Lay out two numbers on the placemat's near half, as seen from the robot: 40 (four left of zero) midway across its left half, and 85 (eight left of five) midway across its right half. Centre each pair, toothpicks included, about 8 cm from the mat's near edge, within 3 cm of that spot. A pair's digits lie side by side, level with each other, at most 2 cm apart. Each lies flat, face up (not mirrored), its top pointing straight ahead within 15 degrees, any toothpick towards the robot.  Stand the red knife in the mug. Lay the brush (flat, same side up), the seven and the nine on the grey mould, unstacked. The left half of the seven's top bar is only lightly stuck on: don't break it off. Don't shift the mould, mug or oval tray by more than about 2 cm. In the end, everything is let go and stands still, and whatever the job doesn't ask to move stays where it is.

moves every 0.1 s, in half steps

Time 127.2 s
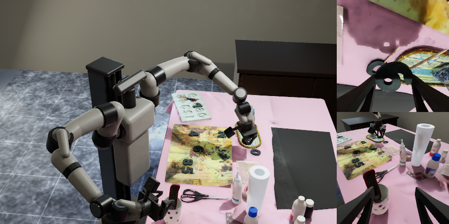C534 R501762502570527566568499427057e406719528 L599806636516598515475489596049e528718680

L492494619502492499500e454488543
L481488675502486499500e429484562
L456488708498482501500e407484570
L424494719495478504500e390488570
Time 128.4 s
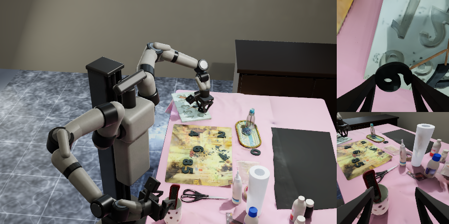C534 R502762502570527566569499427057e406719528 L551811711497600502449497586049e483718703

L504498499
L504498499
L504496499
L506498501
L506496501
hold
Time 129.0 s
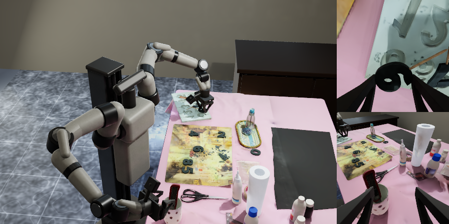C534 R502762502570527566569499427057e406719528 L551811711498600501449498586049e483718703

hold
hold
hold
L499508506
L500516510
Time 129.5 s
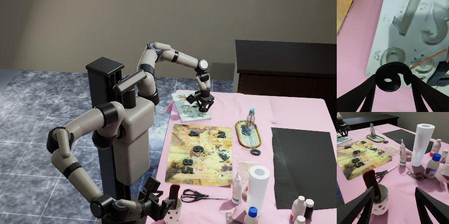C534 R502762502570527566569499427057e406719528 L552811711499600501449498586049e484718703

L499522508
L500522507
L502522506
L499522506
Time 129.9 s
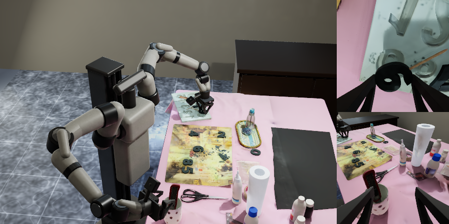C534 R502762502570527566569499427057e406719528 L552815713499600501450499586049e486718702

L500520503
L498520501
L494516502
L494510502
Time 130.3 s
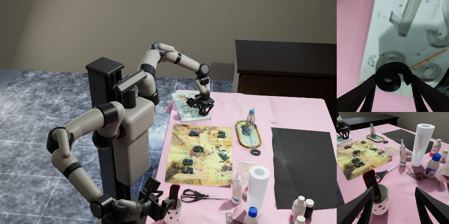C534 R502762502570527566569499427057e406719528 L552817712499600501450499586049e488718702

L495506504
L495506504
L494506502500498503514
L494506502501500502510
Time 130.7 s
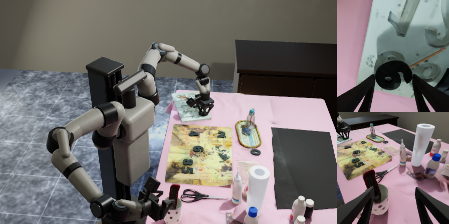C534 R502762502570527566569499427057e406719528 L552817713499600501450499586056e488718702

L496504501501500502505
hold
hold
hold
L500490500
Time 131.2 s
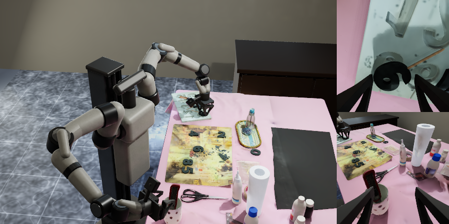C534 R502762502570527566569499427057e406719528 L552817713498600502449498586058e488718702

L500480500
L502462496
L503452490
L519436474
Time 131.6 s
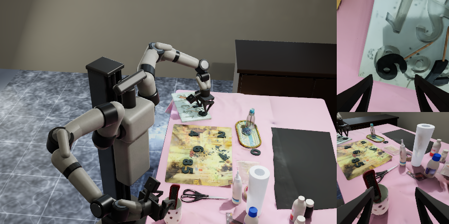C534 R502762502570527566569499427057e406719528 L552810713498600502448497586058e485718702

L530426459
L521454468
L500490490
L491504504
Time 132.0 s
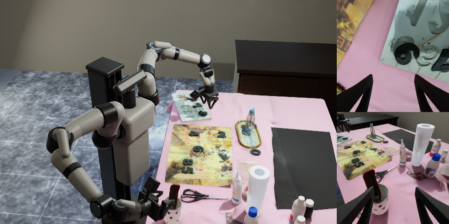C534 R501762502570527566569499427057e406719528 L556802708499600501449499586058e484717702

L494502502
hold
hold
hold
hold
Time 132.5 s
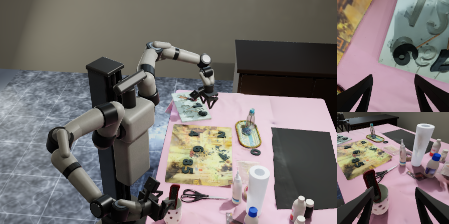C534 R501762502570527566569499427057e406719528 L556802708499600501449498586058e484717702

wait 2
L520494490499498496500e504500499
L570476467499490486500e522498496
L628450435500480476500e544494493
L658428401495476472500e561490488
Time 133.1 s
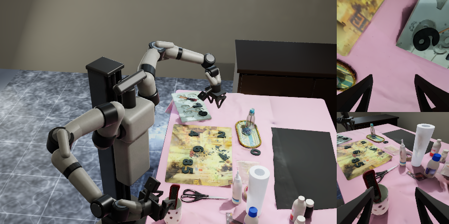C534 R502762502570527566569499427057e406719528 L571796701508600502440503580058e488716702

L645424386491476477500e563490484
L608434397491478484500e553492484
L566454430494486492500e533494488
L528478467496494498500e515498494
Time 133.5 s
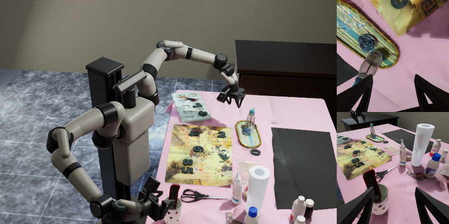C534 R501762502570527566569499427057e406719528 L589786684517599499432512572058e498714699

L510492493
L507494503
L505494504
L505494504
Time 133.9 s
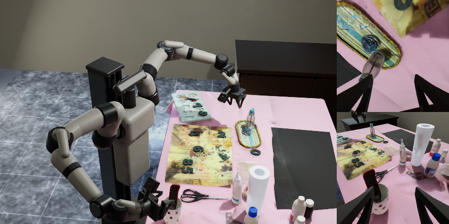C534 R501762502571527566568499427057e405719528 L590786683517599499431513572058e498714699

L504496502
hold
hold
hold
L503500498e502500499
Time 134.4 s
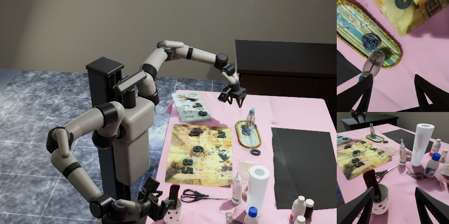C534 R501762502571527566568499427057e405719528 L590785683517599498431513571058e499714699

L513500488499496498500e509500496
L528500474495490496500e521498492
L542502459492486496500e534498485
L553504447490482497500e545496480
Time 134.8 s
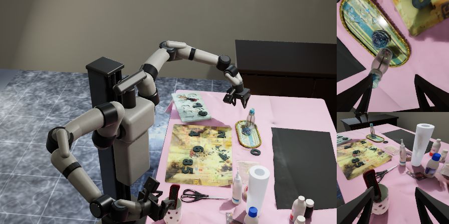C534 R501762502570527566568499427057e405719528 L596785679519598497425517563058e503714697

L559510438492480499500e554498473
L563512430489476498500e558500468
L561520424489474498500e562502463
L554530421490470503500e564504459
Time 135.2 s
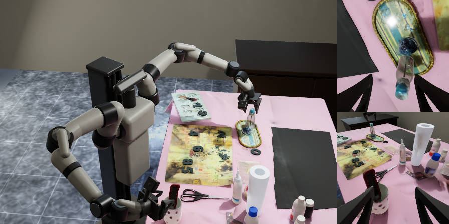C534 R501762502570527566568499427057e405719528 L609787665521597493414522545058e514714690

L547538419492468506500e566508455
L541542416493468507500e565512450
L531546416493468507500e563514447
L520550419495468511500e559516445
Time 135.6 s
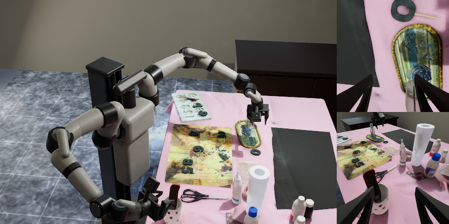C534 R501762502570527566568499427057e405719528 L616794650518598493404519520058e526715681

L508552423498470511500e554518446
L496556426499472513500e550520446
L488552432501474514500e542520449
L484548440502476513500e538520453
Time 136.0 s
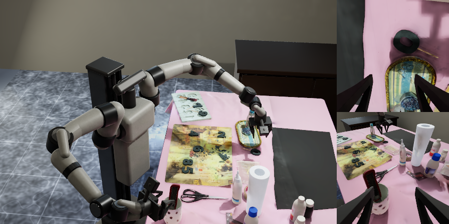C534 R501762502570527566568499427057e405719528 L615804637509600496400509499058e535719671

L481542447504480512500e531518458
L479536458503484510500e524516465
L483528470503490508500e517512475
L491518481502494503500e509508486
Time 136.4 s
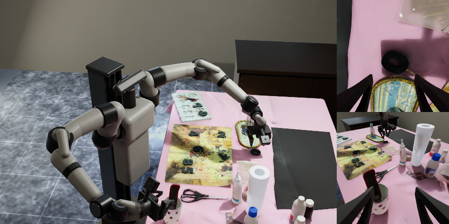C534 R501762502570527566568499427057e405719528 L611810630502600499401502489058e539721665

L497510492e505506494
L502504496
L504502499
L504504499
L503502498
L503504498
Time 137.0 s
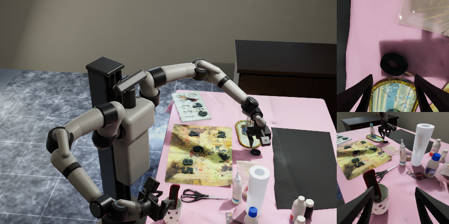C534 R501762502570527566568499427057e405719528 L610810630502600499401502488058e539721664

hold
hold
hold
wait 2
L499508498500502500506
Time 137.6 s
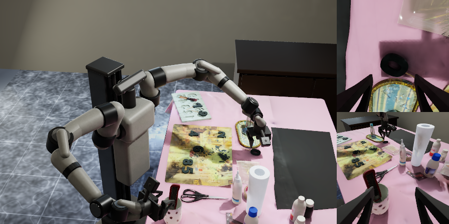C534 R501762502570527566568499427057e405719528 L611811630502600499401502488059e539722664

L497514500500502500506
L497518500500502503500
L497514500
L497512500
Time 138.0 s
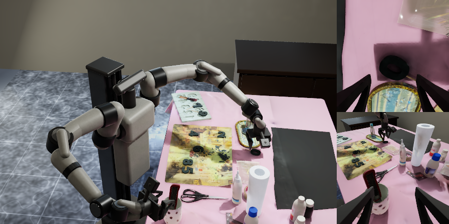C534 R501762502570527566568499427057e405719528 L610813630501600500401501488063e540723664

L498510497500502500500
L498512497
L498512497500504500500
L496512498
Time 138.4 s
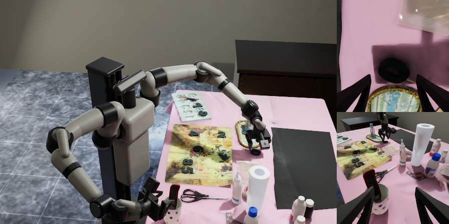C534 R501762502570527566568499427057e405719528 L610815630502600500401501489063e541724663

L497510500
L499510498
L499512498
L499512498
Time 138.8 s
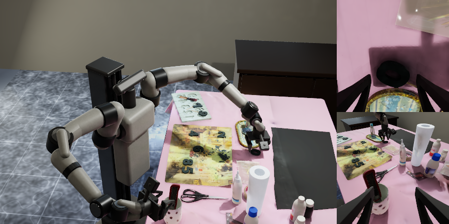C534 R501762502570527566568499427058e405719528 L610817630501600500401501490063e541725663

L499510498
L500508500
L502510499
L502510499
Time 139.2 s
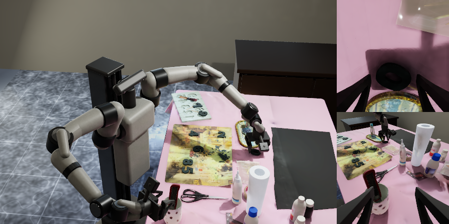C534 R501762502570527566568499427058e405719528 L610819630501600500401501490063e541725663

L499510498
L499504498
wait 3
L500500493
L500500490
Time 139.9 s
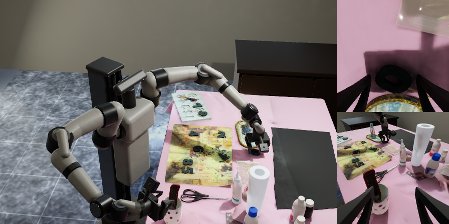C534 R501762502570527566568499427057e405719528 L610820629502600500400502490063e542726663

L501500492
hold
hold
hold
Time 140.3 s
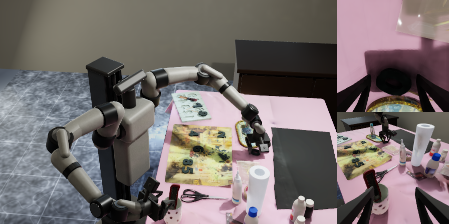C534 R501762502570527566568499427057e405719528 L611820628502600500400502491063e542726662

L500502503501500502479
L498502501501500502479
L497502500500500503489
L497502500500500503494
